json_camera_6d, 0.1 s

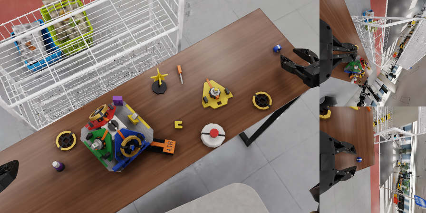R 445 -182 1141, -38 -56 74, 90 -41 15, 49. L -378 151 853, 41 -61 68, 87 3 -49, 0. Camera 1089, 0 -36 -93
{"right": {"position": [0.445, -0.182, 1.141], "rotation": [-0.221, -0.719, -0.659, 0.898, -0.413, 0.150], "gripper": 0.049}, "left": {"position": [-0.378, 0.151, 0.853], "rotation": [-0.283, -0.792, -0.541, 0.869, 0.026, -0.494], "gripper": 0.000}}

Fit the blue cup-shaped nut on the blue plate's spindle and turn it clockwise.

{"right": {"position": [0.435, -0.190, 1.159], "rotation": [-0.218, -0.722, -0.657, 0.899, -0.411, 0.153], "gripper": 0.048}, "left": {"position": [-0.378, 0.151, 0.853], "rotation": [-0.283, -0.791, -0.542, 0.869, 0.026, -0.494], "gripper": 0.000}}
